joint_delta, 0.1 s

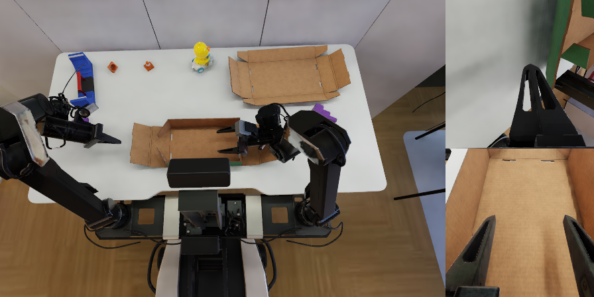R joints 31 118 -22 -64 57 -27, 227 -35 56, -1 95 -30, 100 1 0, 64. L joints 23 110 -60 60 -42 28, 229 309 61, 2 -70 -71, 2 -71 70, 0. Camera -48 -36 820, 31 0 -95, -1 -100 0

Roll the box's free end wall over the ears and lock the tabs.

R501503501502499501499 L448486554422484442500
